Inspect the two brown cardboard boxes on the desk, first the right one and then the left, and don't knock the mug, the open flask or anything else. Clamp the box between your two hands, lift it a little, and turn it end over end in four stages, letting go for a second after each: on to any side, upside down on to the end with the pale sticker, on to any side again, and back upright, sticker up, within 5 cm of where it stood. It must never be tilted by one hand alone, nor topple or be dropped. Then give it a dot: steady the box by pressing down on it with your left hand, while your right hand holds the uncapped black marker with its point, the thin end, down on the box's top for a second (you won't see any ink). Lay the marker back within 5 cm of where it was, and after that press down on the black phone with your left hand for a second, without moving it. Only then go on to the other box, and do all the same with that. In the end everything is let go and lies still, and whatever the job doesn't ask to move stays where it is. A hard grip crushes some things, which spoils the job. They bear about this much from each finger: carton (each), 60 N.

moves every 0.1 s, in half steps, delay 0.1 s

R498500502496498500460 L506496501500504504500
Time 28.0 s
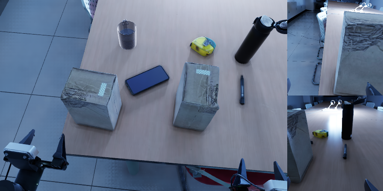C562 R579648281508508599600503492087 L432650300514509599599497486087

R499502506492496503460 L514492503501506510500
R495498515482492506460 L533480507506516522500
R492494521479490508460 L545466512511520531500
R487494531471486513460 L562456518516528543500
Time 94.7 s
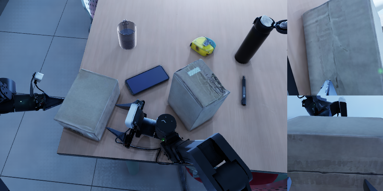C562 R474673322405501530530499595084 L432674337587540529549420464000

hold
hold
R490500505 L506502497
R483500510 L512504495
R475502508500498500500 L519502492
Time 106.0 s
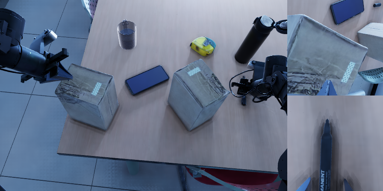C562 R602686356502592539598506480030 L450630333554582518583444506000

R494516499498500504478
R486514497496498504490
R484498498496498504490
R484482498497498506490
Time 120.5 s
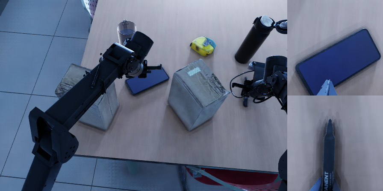C562 R602686355502593537598506479012 L496666364513588545599489494000

R500498504
hold
hold
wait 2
R500498500500500502525
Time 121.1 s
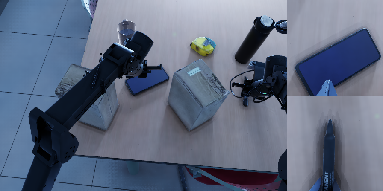C562 R602686356502593538598506479012 L496666364513588545599489494000

R500498500500500502525
R500500498500502500519
R506500495
R508502495
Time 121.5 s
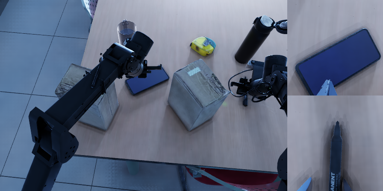C562 R600686356500592539598508481034 L496666364513588545599489494000

R508502495
R508502495
R507488493 L502502500
R505474493 L502504502
R502446482 L511520505502496504500
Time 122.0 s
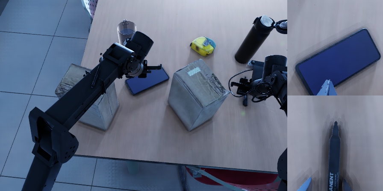C562 R601686356501593538598507480035 L496666364513588545599489494000

R496416478 L517538510507494505500
R488396475508498501500 L521566512509492509500
R485394471508498503500 L521582512509490511500
R485422473506498503500 L515580511507490511500
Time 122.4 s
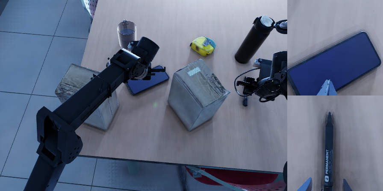C562 R601675350503593536597505478035 L500672365509586550600491496000

R486448479504496504500 L509572507505492510500
R487468491504496504500 L498558500501496508500
R488476501504498504500 L492552497497498506500
R489478507506498503500 L491542493495498507500
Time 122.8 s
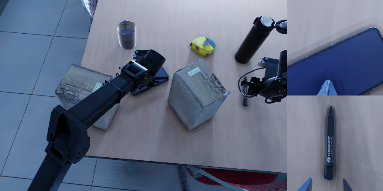C562 R601669346503594535597505478035 L502683366504585552600496499000

R491478509506498503500 L491538491493500507500
R491478509508498503500 L489532489492500505500
R491476509508498503500 L491532489493500507500
R493480509506498503500 L491530489493500507500
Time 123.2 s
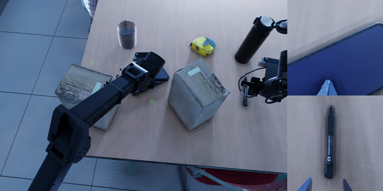C562 R601668346503594535597505478035 L501685365503586551600496500000

R495490507 L489530489493500507500
R496496502 L491530489492500505500
L491530489492500505500
L491530489492500505500
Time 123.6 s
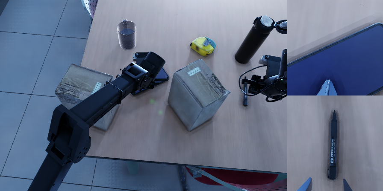C562 R600666347502593537598507479035 L501685366503586551600496500000

L491528489492500505500
L491528489492500505500
L493528489492500505500
L493526487492500505500
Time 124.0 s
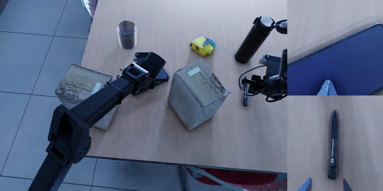C562 R600666347501593537598507479035 L501685366503585552600497500000

L493526489492500505500
L493524489492500505500
L493524489492502503500
L493524489492502503500
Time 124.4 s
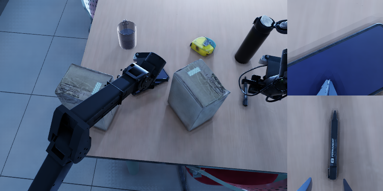C562 R600666347501593537598507479035 L501685366502585552600497500000

L493524489492502503500
L493524489492500503500
L493524489492500503500
L493524489492500505500
L493524489492502505500
L495506492494500503500
L498490498496500502500
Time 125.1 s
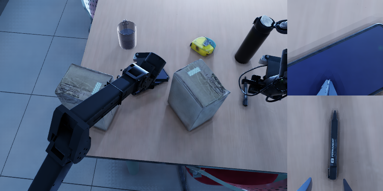C562 R600666347501593537598507479035 L501685366502585552600497500000

L498464500500500500500
L500438504504500498500
L503424508508500497500
L505416512510500495500
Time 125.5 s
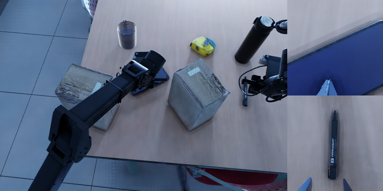C562 R600666347501593537598507479035 L501682365501587549600498500000

L503438508508500497500
L503460506508500497500
L503472506508500497500
L505470510508498497500
